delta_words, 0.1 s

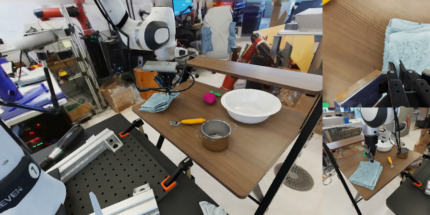R -18 342 661, -6 100 2, -92 -6 38, 9. Camera 425, -8 53 84, 99 15 0

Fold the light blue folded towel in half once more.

R left 25 up 28 away 13 tipnear 3 tipright 6 close 9
